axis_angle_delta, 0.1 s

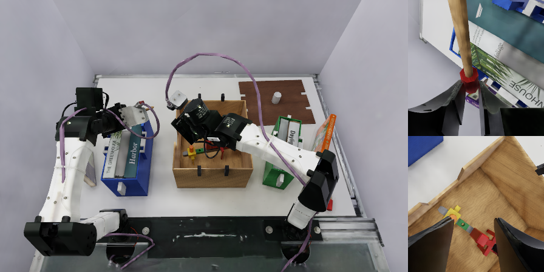R 301 52 240, 64 47 -61, 71 -66 25, 48. L 308 308 255, 64 -18 -75, -76 -31 -57, 19. Camera -162 15 944, 51 -1 -86, -1 -100 0

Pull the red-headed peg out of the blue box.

right position: 0.1 -3.4 -1.0; rotation: 0.16 0.37 -0.91 9.2; gripper: 5.5
left position: -2.9 -2.2 -0.4; rotation: -0.01 1.00 0.08 6.4; gripper: 0.0
